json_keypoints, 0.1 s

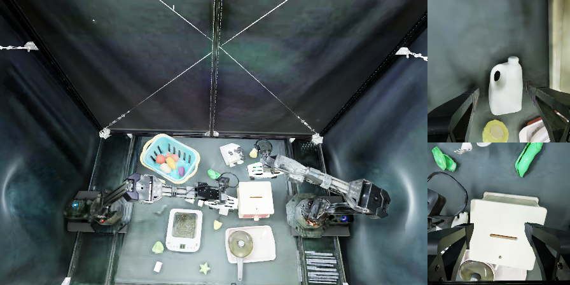R 128 -206 220, 11 14 -98, 13 -98 -13, 60. L 30 -65 27, 0 -20 -98, -15 -97 20, 60. Camera -223 14 1261, 44 -2 -90, 1 -100 3
{"right": {"points": [115.5, -223.3, 337.7, 122.9, -166.6, 224.8, 133.4, -245.5, 214.4]}, "left": {"points": [30.5, -40.9, 144.0, 24.6, -104.1, 34.6, 36.3, -26.6, 18.4]}}

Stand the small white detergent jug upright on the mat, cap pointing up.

{"right": {"points": [115.5, -223.5, 337.9, 122.9, -166.8, 225.1, 133.4, -245.6, 214.7]}, "left": {"points": [30.4, -41.3, 139.2, 24.5, -103.1, 28.9, 36.3, -25.2, 13.8]}}
